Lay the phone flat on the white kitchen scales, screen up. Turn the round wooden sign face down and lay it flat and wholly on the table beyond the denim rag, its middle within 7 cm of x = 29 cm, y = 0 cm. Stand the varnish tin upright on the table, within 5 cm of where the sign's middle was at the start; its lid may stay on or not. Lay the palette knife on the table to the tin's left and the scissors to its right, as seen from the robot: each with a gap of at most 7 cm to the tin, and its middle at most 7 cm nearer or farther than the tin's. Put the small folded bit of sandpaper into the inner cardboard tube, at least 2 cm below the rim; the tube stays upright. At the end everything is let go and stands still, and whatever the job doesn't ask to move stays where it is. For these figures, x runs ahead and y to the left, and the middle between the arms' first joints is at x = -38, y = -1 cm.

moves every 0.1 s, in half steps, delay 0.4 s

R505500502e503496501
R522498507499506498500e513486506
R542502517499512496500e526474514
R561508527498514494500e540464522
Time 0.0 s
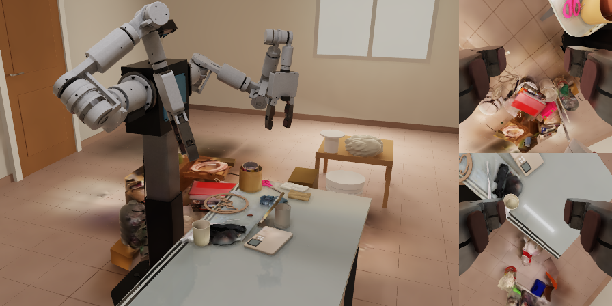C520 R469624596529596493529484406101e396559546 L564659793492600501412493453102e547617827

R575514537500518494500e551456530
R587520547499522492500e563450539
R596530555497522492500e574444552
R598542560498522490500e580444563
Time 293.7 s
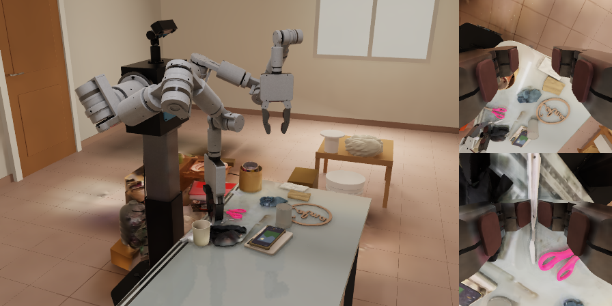C520 R487719650499600500469499595018e463557591 L559657765501600500600499498066e549608816

hold
hold
hold
R500492500
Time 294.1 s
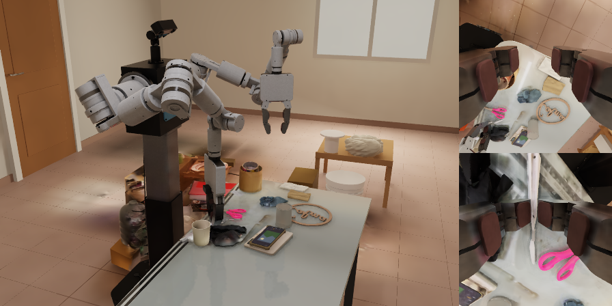C520 R487719650499600500469499595018e463557591 L559657765501600500600499498064e549608816

R500484500
R502466499
R502448499
R503436501
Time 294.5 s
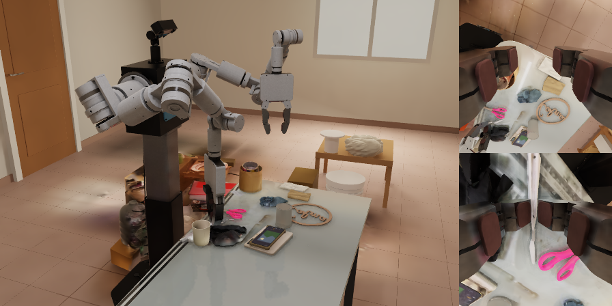C520 R487719650499600500469499595018e463557591 L559657765501600500600499498066e549608816

R503428501
R503442501e479492476
R503458501e487506475
R502478506
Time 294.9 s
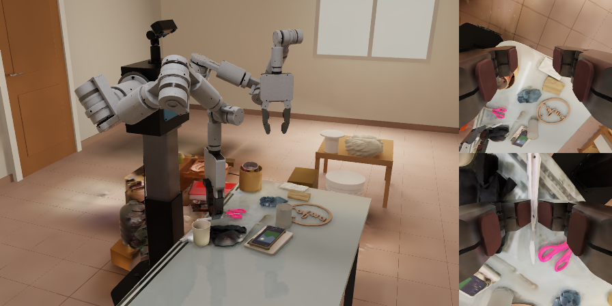C520 R487711650499600500469499595018e460553589 L559657765501600500600499498068e549608816

R503494501
hold
hold
hold
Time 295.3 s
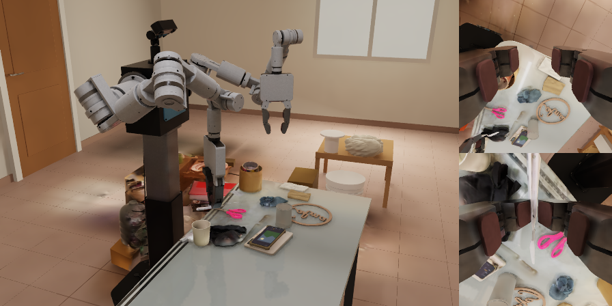C520 R487700650499600500468499595018e456550586 L559657765501600500600499498066e549608816

hold
hold
hold
hold
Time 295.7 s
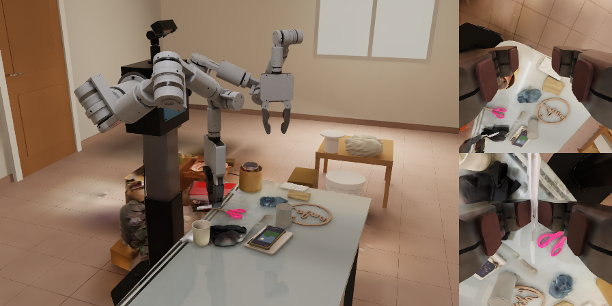C520 R487699650499600500469499595018e455550585 L559657765501600500600499498064e549608816

hold
hold
hold
hold
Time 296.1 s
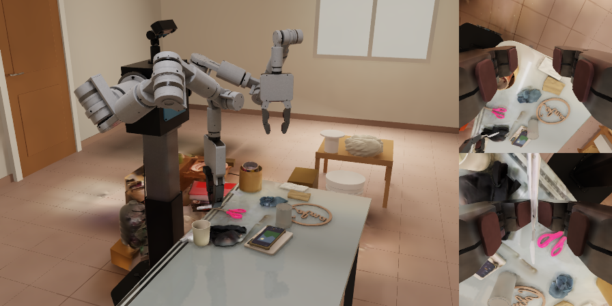C520 R487699650499600500469499595018e455550585 L559657765501600500600499498067e549608816

hold
hold
hold
hold
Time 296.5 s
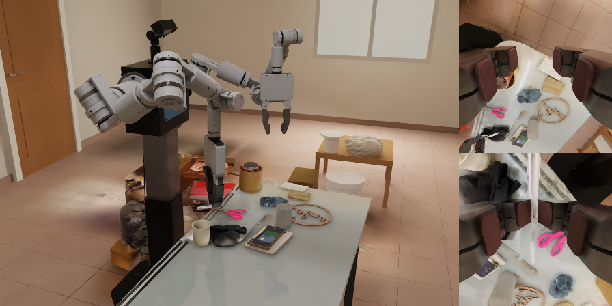C520 R487699650499600500469499595018e455550585 L559657765501600500600499498068e549608816

hold
hold
hold
hold
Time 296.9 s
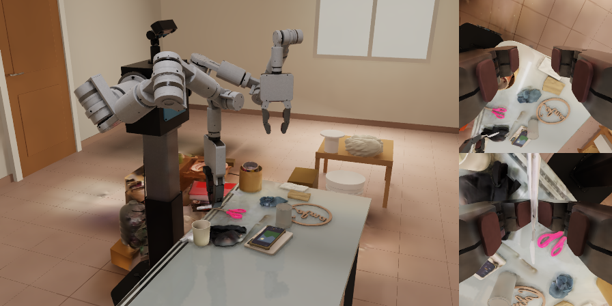C520 R487699650499600500469499595018e455550585 L559657765501600500600499498065e549608816

hold
hold
hold
hold
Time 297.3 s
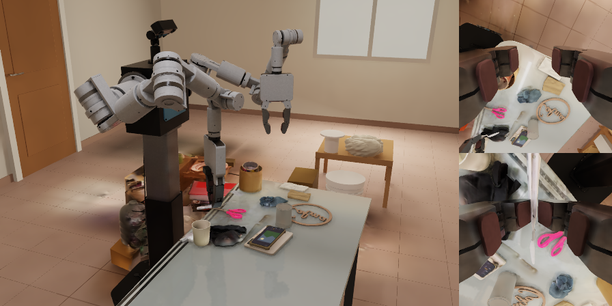C520 R487699650499600500469499595018e455550585 L559657765501600500600499498064e549608816

hold
hold
hold
hold
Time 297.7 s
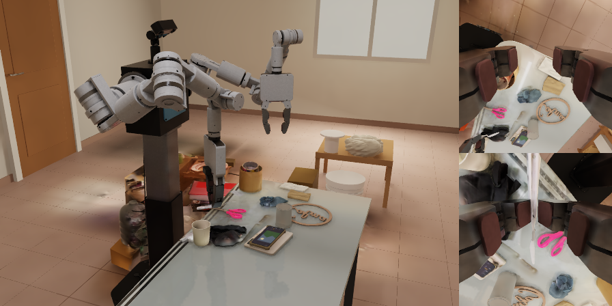C520 R487699650499600500469499595018e455550585 L559657765501600500600499498067e549608816

hold
hold
hold
hold
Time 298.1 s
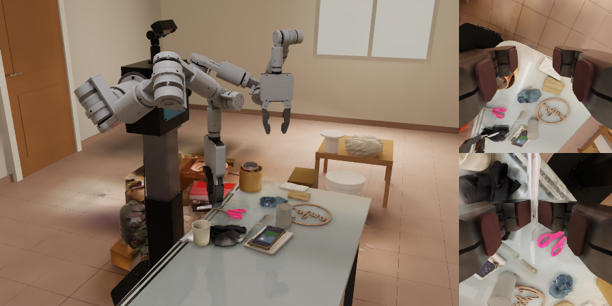C520 R487699650499600500469499595018e455550585 L559657765501600500600499498068e549608816

hold
hold
hold
hold
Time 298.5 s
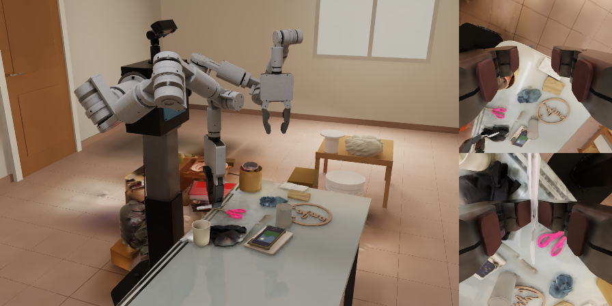C520 R487699650499600500469499595018e455550585 L559657765501600500600499498065e549608816

hold
hold
hold
hold
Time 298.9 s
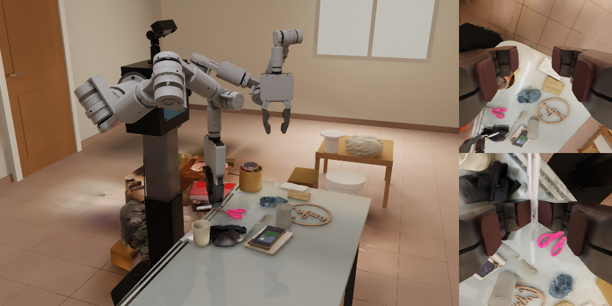C520 R487699650499600500469499595018e455550585 L559657765501600500600499498064e549608816

hold
R502502506500504500500e504500505
R509504520500512500500e512498521
R519508536501524502500e522496539
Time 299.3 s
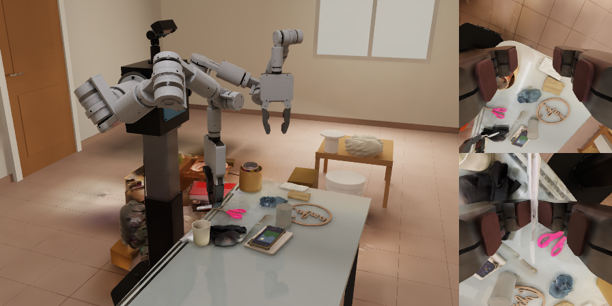C520 R487699650499600500469499595018e455550586 L559657765501600500600499498067e549608816

R529512551501534502500e529498557
R537518567500540500500e535498574
R542522581502546499500e538500586
R544524593502550499500e535504596
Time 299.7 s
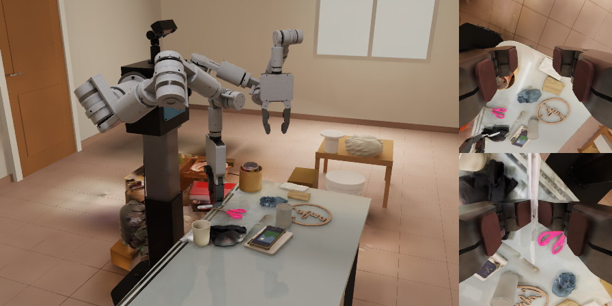C520 R489700652499600501476499597018e457550589 L559657765501600500600499498068e549608816

R547526600502552499500e534508605
R549528606503552497500e528512607
R543528608503548497500e521516605
R540524605505544496500e514518597
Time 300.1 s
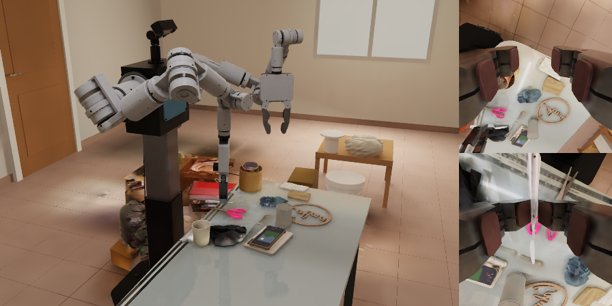C520 R497703668499600502510498599018e464550605 L559657765501600500600499498065e549608816

R535522596505540496500e507518585
R525520580505532496500e505518573
R517516564505522496500e502514552
R507510536502512499500e501510532
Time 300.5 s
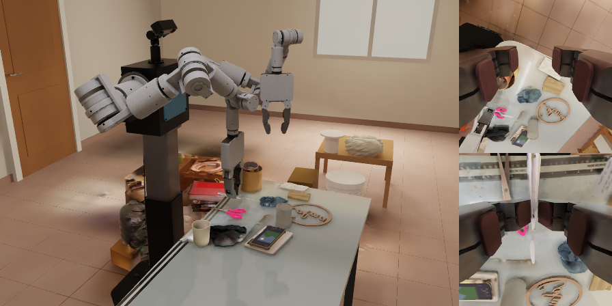C520 R508709691503600505548494588018e470553626 L559657765501600500600499498065e549608816

R502504512e500504513
hold
hold
hold
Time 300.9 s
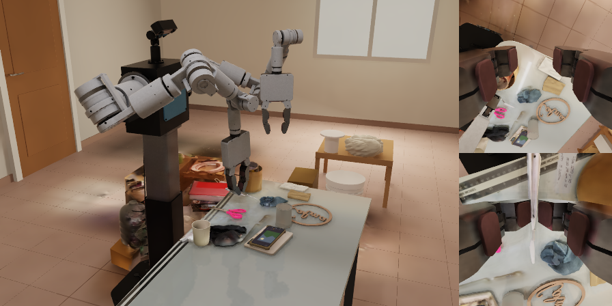C520 R513712707507599508566489575018e471556640 L559657765501600500600499498068e549608816

hold
hold
hold
hold
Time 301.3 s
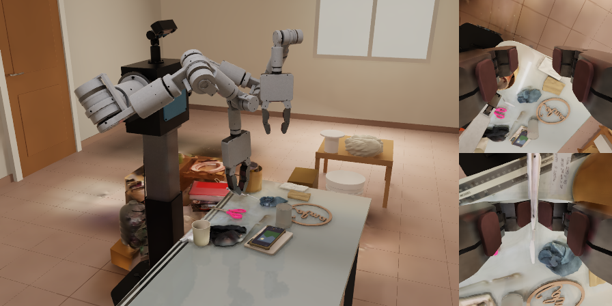C520 R513712708507599508567489574018e471556641 L559657765501600500600499498068e549608816

hold
hold
hold
hold
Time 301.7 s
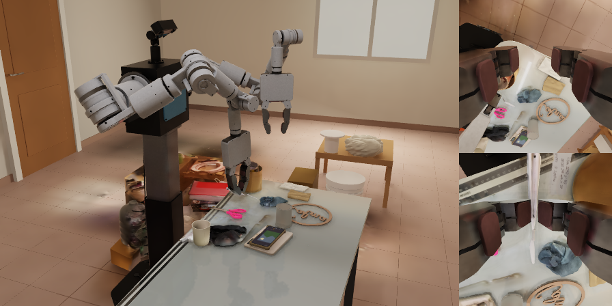C520 R513712708507599508567489574018e471556641 L559657765501600500600499498065e549608816

hold
hold
hold
hold
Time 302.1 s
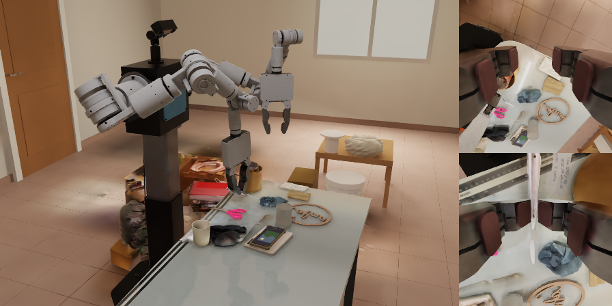C520 R513712708507599508567489574018e471556641 L559657765501600500600499498065e549608816

hold
hold
hold
hold
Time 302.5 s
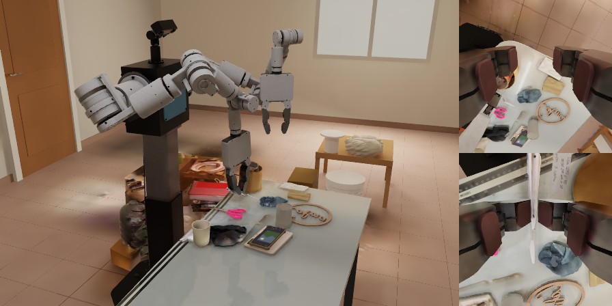C520 R513712708507599508567489574018e471556641 L559657765501600500600499498068e549608816

hold
hold
hold
hold
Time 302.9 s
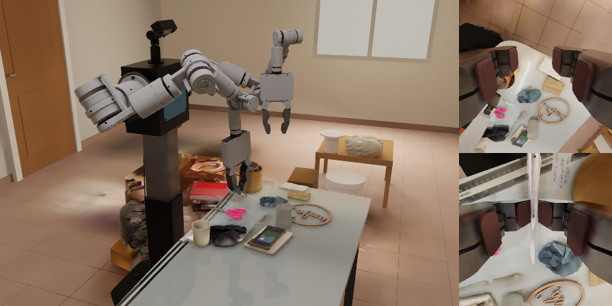C520 R513712708507599508567489574018e471556641 L559657765501600500600499498068e549608816

hold
hold
hold
hold
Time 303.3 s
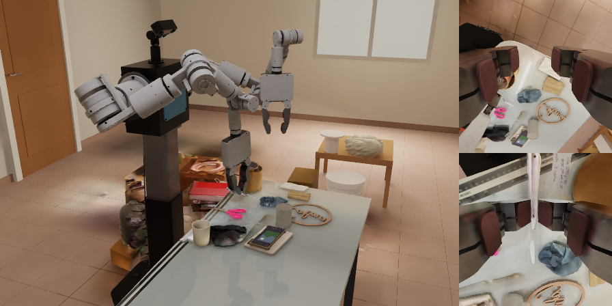C520 R513712708507599508567489574018e471556641 L559657765501600500600499498064e549608816

hold
hold
hold
hold
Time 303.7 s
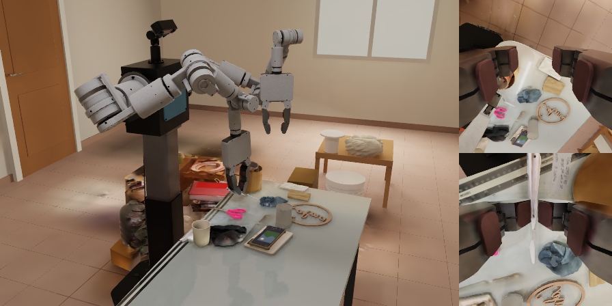C520 R513712708507599508567489574018e471556641 L559657765501600500600499498065e549608816

hold
hold
hold
hold
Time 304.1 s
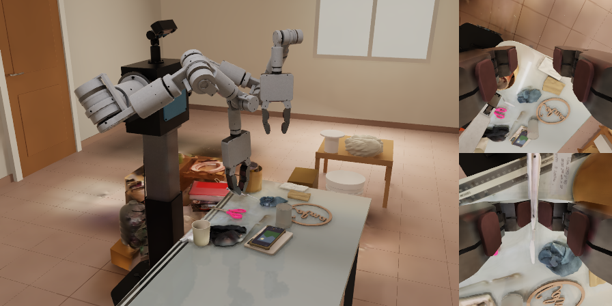C520 R513712708507599508567489574018e471556641 L559657765501600500600499498068e549608816

hold
hold
hold
hold
